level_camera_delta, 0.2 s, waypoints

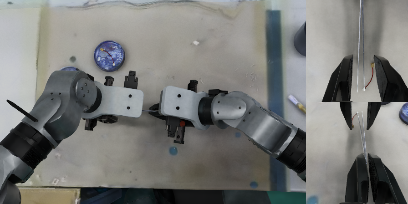R -78 681 77, -87 49 7, 12 7 99, 4. L -152 694 78, 21 97 -9, -11 -7 -99, 25. Camera 713, -12 98 14, 99 12 0

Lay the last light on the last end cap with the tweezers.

R498496498501500499496 L498494501499500500499
